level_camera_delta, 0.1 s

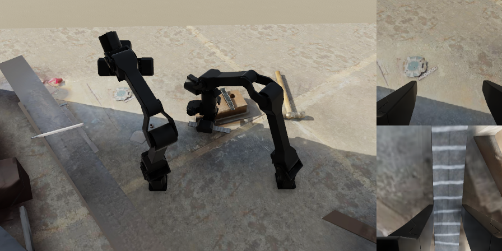R 73 1061 936, 3 100 -2, 25 1 97, 21. L -218 800 984, 0 66 76, 100 0 0, 58. Camera 1097, -1 75 66, 100 1 0

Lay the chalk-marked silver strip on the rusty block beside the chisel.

R501453521500521500479 L500500500500500500502
